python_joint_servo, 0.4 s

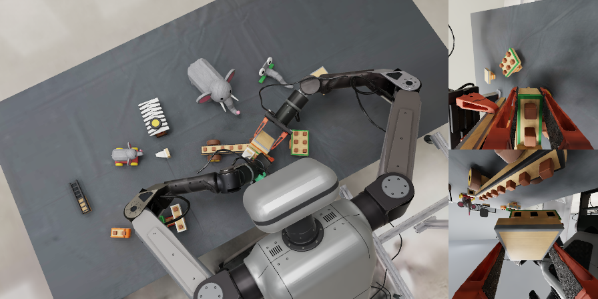R joints 18 128 -69 50 -47 86, 319 -111 162, -33 87 -37, -92 -39 -10, 63. L joints -13 161 -46 45 62 51, 251 -86 118, 1 -67 -74, -23 72 -66, 31. Camera 151 139 1281, 18 -10 -98, -49 -87 0
right.servo_j([0.306, 2.228, -1.203, 0.877, -0.828, 1.498])
right.gripper.move(0.063)
left.servo_j([-0.226, 2.802, -0.801, 0.780, 1.088, 0.895])
left.gripper.move(0.031)

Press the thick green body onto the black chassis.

right.servo_j([0.307, 2.228, -1.196, 0.858, -0.827, 1.508])
right.gripper.move(0.078)
left.servo_j([-0.230, 2.803, -0.801, 0.780, 1.091, 0.895])
left.gripper.move(0.019)
